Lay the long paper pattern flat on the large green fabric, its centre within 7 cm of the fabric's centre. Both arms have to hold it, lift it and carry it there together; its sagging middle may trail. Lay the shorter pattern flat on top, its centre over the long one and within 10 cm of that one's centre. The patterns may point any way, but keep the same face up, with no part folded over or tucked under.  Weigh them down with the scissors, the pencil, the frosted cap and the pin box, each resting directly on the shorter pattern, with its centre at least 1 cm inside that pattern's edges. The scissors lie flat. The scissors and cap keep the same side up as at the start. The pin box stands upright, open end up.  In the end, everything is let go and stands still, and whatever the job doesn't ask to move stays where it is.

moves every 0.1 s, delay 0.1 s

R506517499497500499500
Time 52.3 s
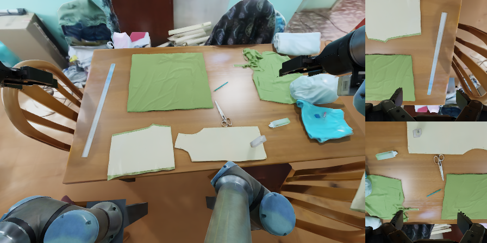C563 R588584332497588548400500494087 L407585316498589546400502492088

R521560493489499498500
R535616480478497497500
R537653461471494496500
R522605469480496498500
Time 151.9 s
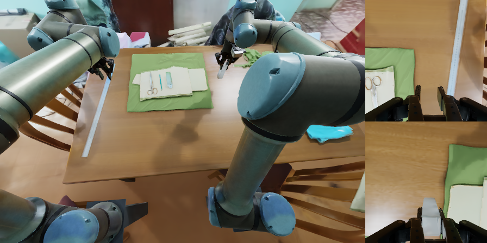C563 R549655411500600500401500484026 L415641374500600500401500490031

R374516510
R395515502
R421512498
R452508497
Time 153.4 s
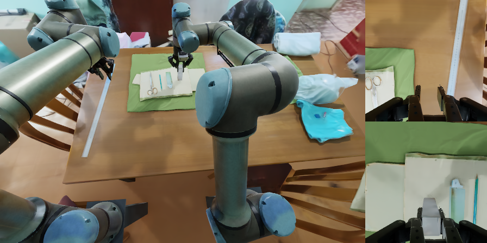C563 R504666413500600500401500483026 L415641374500600500401500490031

R500505500500500500516
R500503500500500500516
R500501500500500500516
R500501500500500500510
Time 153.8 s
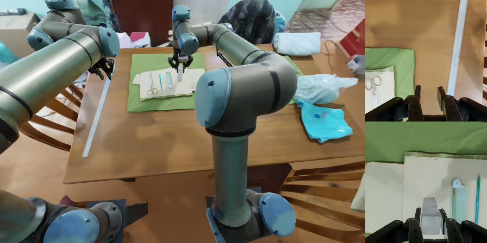C563 R504667413500600500401500483042 L415641374500600500401500490031

R500486500
R500471500
R504454497
R508449494
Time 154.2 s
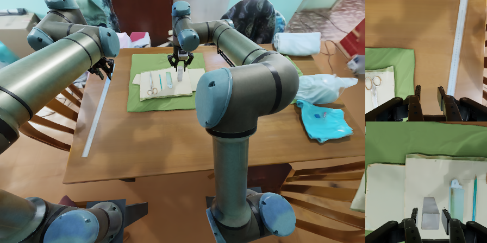C563 R504660412500600500401500483042 L415641374500600500401500490031

R515449488500500500519
R518452485500500500519
R518459485500500500518
R515465487500500500506
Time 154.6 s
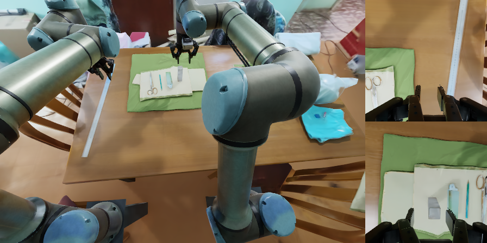C563 R509645408500600499402500483058 L415641374500600500401500490031

R509480493
R504490497
R501498501
R501498501
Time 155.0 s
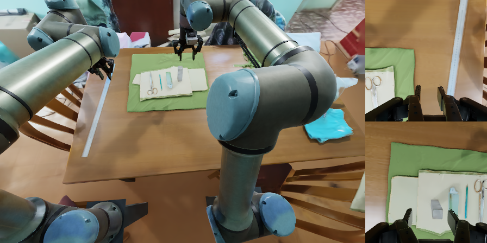C563 R512638405500600499402500483061 L415641374500600500401500490031

R501498501
hold
hold
hold
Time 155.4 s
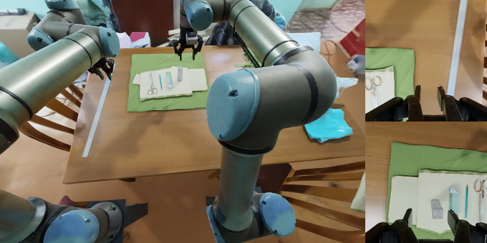C563 R512638406500600499402500483061 L415641374500600500401500490031

hold
hold
hold
hold
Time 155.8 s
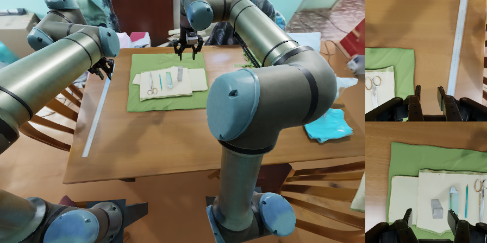C563 R512638406500600499402500483061 L415641374500600500401500490031

hold
hold
hold
hold
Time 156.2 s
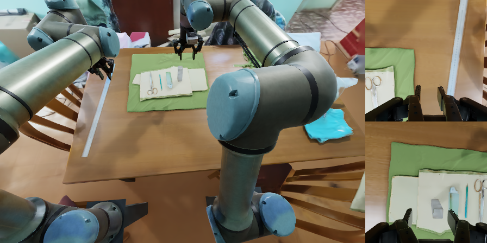C563 R512638406500600499402500483061 L415641374500600500401500490031

done
